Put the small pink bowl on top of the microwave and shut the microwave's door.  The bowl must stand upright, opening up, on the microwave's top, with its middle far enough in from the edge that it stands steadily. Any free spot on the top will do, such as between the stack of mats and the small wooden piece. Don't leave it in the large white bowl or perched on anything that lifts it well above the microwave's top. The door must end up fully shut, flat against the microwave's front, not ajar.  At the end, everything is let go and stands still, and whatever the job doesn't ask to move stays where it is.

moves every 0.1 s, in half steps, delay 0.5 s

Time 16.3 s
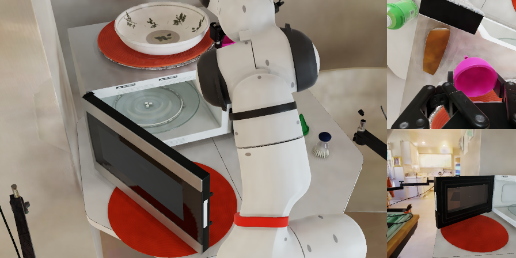C540 R520675559487597523423505436058e525613424

R494482492498496506490
R496492493
R496498493
R497500495
R499500496
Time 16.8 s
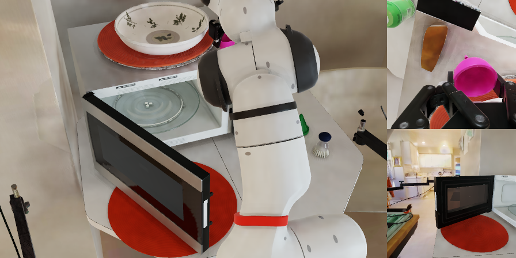C540 R519673559485596521423502436058e525614425

R501500496
R501500496
R501500496
R501500496
R501500496
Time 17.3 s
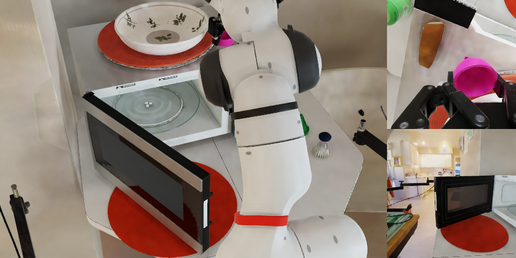C540 R518671558482596521424500435058e526614425

R501500496
R501500496
R501502496
hold
hold
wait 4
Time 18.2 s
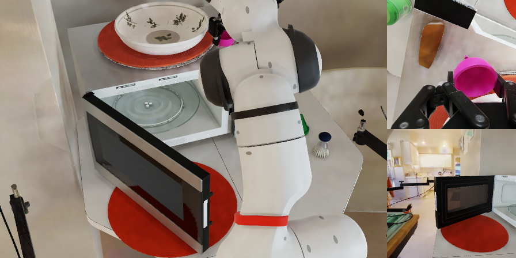C540 R518671558482596520424500435058e526614424

hold
hold
hold
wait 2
R499514510
R495528517
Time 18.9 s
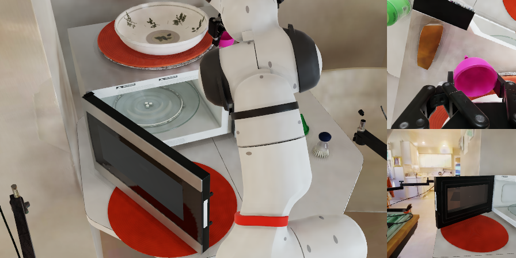C540 R518672558482596520424499435058e526614424

R493528519
R492534523502502501490
R494538523
R494538521
R494534521
R495526517
R495522517
R496522515
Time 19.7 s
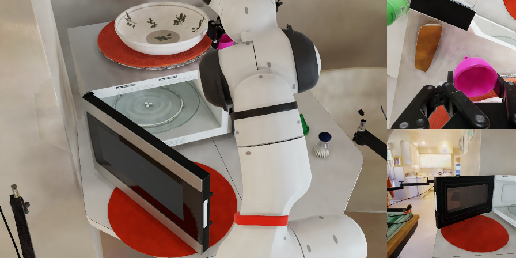C540 R517675558482596520424499435058e526615425

R496520513
R496520513
R496520513
R496516513
R496514513
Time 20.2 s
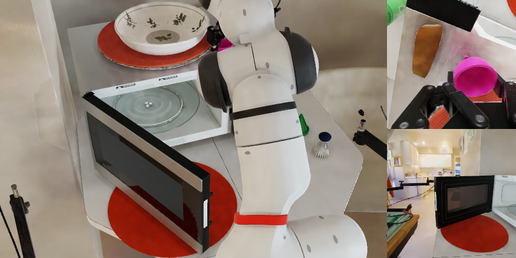C540 R517679559483596520424500435058e525616426

R496512513
R496510513
R496510513502502501517
R496510513502500501517
R496508513502500501517
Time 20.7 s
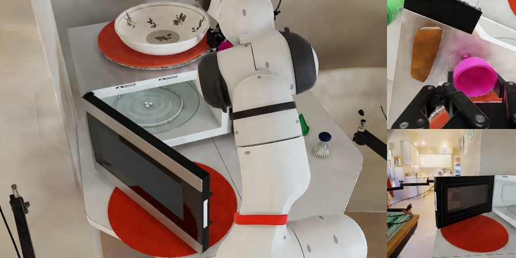C540 R517681559483596520424500435058e525616426

R497508512502500501511
R497504510
R500498506
R501494504
R501494502
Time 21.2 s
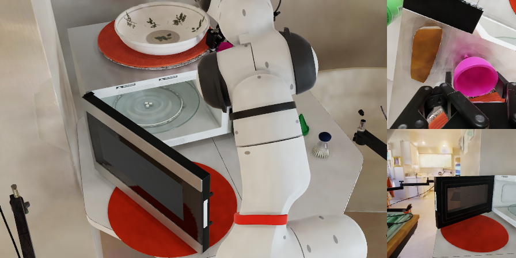C540 R517682560482596520424500435068e525616426

R502496501
hold
hold
R502502499
hold
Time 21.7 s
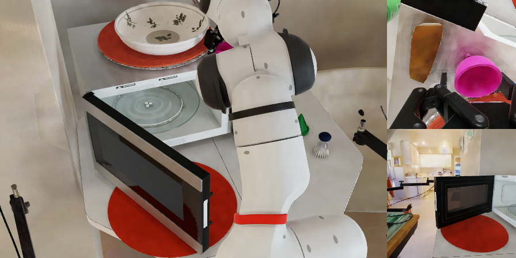C540 R516683561482596521424500435075e525617427

hold
R506464479
R511426461498502499500
R509406422498510499500
R505396385496518499500
R497430360494528498500
R486466349494532498500
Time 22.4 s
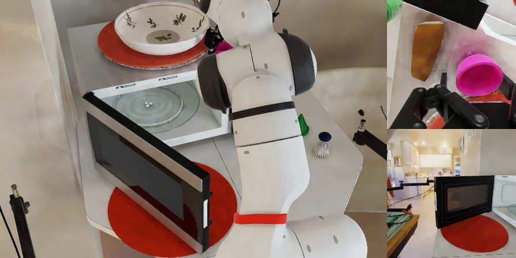C540 R517683561482596522424500436075e525617426

R481498350496534499500
R488516378496526499500
R489522381496526499490
R491520381499530498490
R491516375501534498493
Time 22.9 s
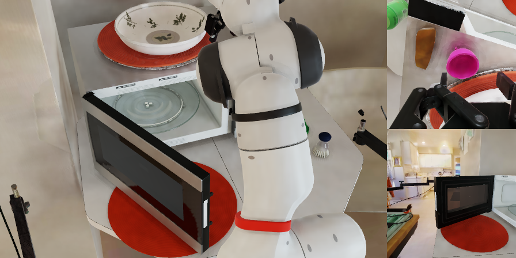C540 R517667553483596524419501441075e525606417

R489510395502526499500
R487508391502526499489
R490508387502528499488
R488510378502532499489
R488508399502524501500
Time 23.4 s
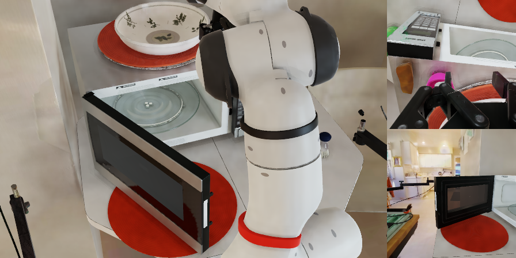C540 R514668536487596524410499456065e525594401

R485506396504524501488
R485506394504526499488
R482508385504530499487
R483506404506524500495
R481504402506524502487
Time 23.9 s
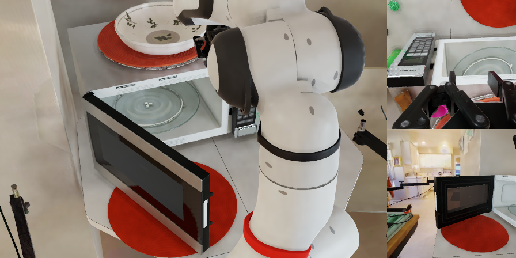C540 R511670521493596525404500472053e530587387

R484504398506526502488
R485506390506530500490
R489504410506524500500
R488504408506524500488
R491506404506526500488
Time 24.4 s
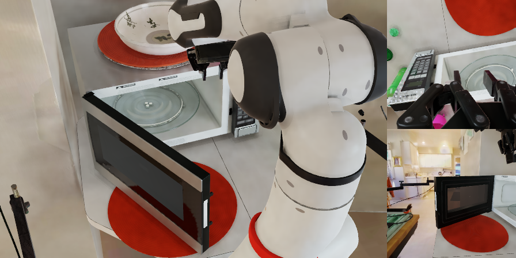C540 R508671507497597526401500487040e536584375

R489508395507528498490
R495506414507522498500
R491504411507522498492
R491504406507522498492
R485504396505524497493
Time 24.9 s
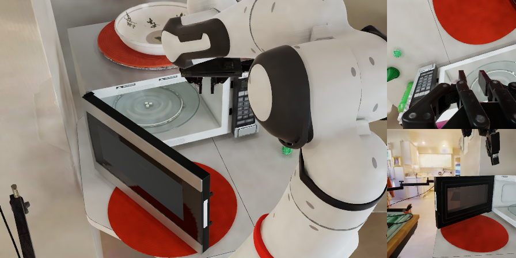C540 R504672492500597526400500503022e541582365

R492504415505518495500
R491502412504518495494
R489502412504518495494
R481504403504518495494
R488502422504514495500
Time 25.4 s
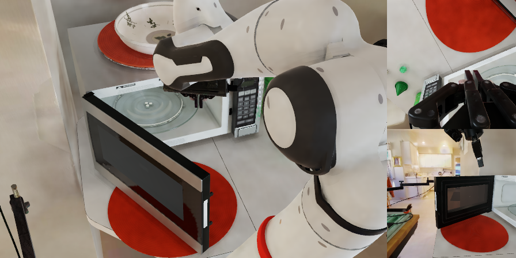C540 R499674479503596527401498516008e544583355

R482502422504512495500
R474502422503510497500
R462504413503510497498
R470502427502508499498
R465504424502506499498
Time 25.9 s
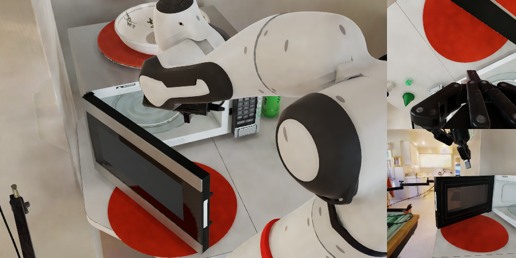C540 R492674465506596526403499525002e546584347

R461504423
R451504414
R463504430
R470522436
R477540442
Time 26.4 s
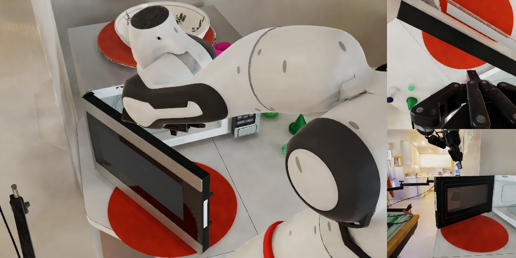C540 R484675455508596528404500528002e547585341

R477554442
R480546453
R487548472
R495546486503504505498
R500546492503504505498
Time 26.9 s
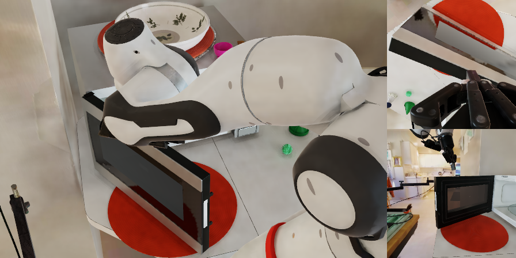C540 R475676444509596528404501528002e547586339

R502542494
R503536497
R505530497
R506526500
R506524500
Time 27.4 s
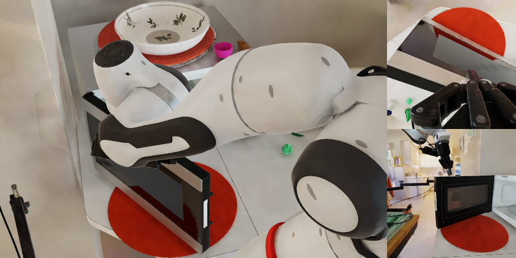C540 R472684439510596527404502529002e546586339

R508524502
R508520502
R508516500
R506510500
R506506500506502500498
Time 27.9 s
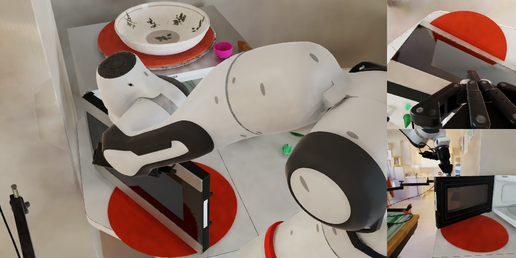C540 R472689438509596526404501529002e545585341

R506504500506502500498
R506504502506502500498
R508504502
R508502502
R506498500
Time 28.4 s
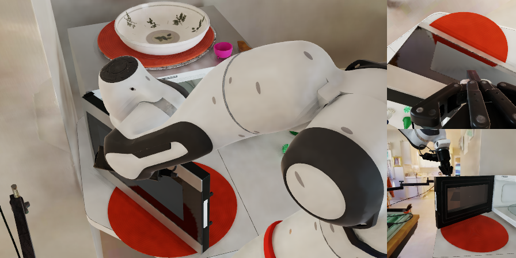C540 R472692438509596525404501530002e544585342

R504496499
R502494501
R502496501
hold
hold
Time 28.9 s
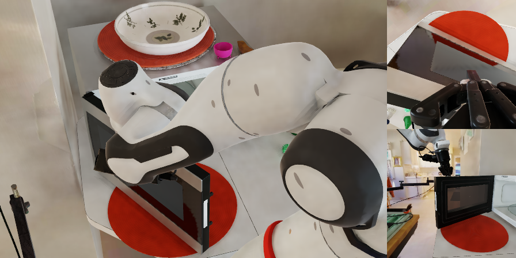C540 R472693438509596527405500530002e544585342

hold
hold
hold
R518500517
R536500537
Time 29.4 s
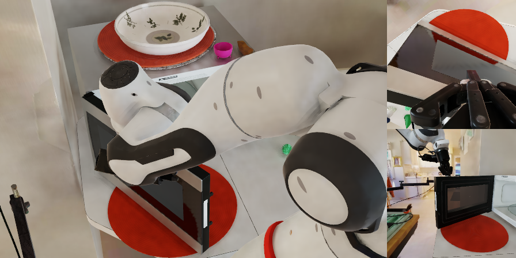C540 R472692438509596528405500530002e544585341

R553500556500496500498
R562502567500492500498
R561502566500488500498
R566502576501488498498
R576502592502488499498
R582502601502488499498
R565502586503490497498
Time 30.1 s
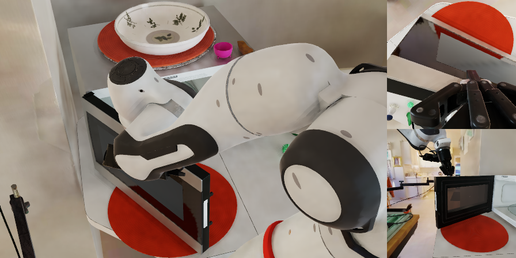C540 R477692443509595529405500531002e544585341

R562502590503490497498
R561502596501488496498
R566502607501488496498
R556502596501492496498
R554502604502492494498
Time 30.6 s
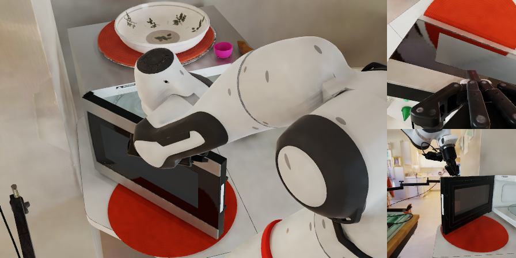C540 R486692453507595530403499525002e544584343

R552502612502490494498
R555502623502488494498
R547502608501490496498
R543502616504490495498
R539502623504490495498
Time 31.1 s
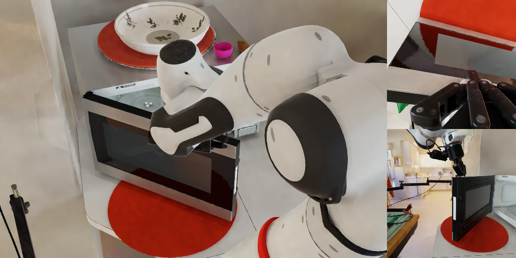C540 R493692464505594533402498520002e543583348

R540502633505488495498
R532502617503492497498
R528502624505490497498
R525502629504490499498
R522502639504488499498
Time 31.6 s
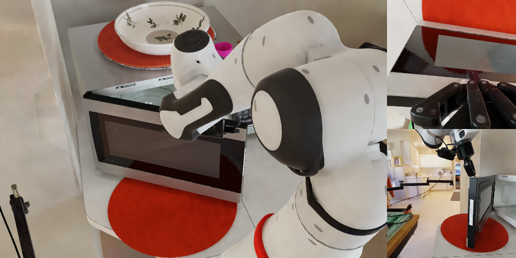C540 R499692476504594534401499515002e540582356

R519502621504492499498
R513502628504492499498
R507502633504490499498
R504502642506488500498
R503502625506490500498
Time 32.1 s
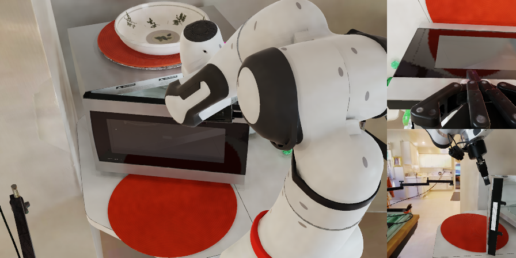C540 R503692489503593536400500509002e537582366

R497502632508488500498
R491502637508486500498
R488504634508486502498
R484504633510486503498
R480504627510486501498
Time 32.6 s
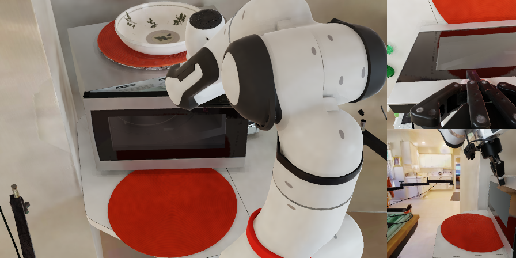C540 R504692504502593537400500504002e533584377

R480504617510490501498
R479504606508492502498
R479504598506496502498
R478504594506496502498
R492504552
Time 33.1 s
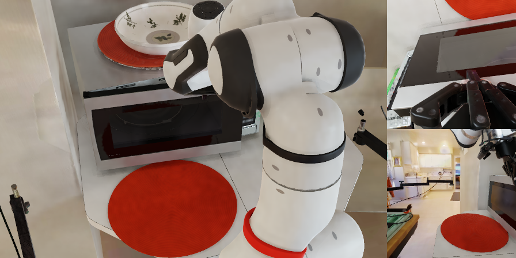C540 R503692518499592538400500497002e529587388

R501502519506498502498
R507502496506498502498
R515496467506498502514
R525488438506498502513
R532484415502498501511
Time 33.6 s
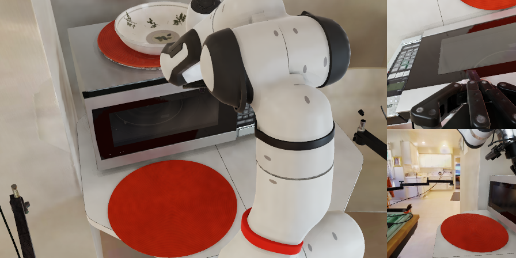C540 R502693526499592539400501494002e527590394

R535460394500498500540
R537436381498498499540
R534426383498500499540
R536426385496500499540
R526452412494502500540
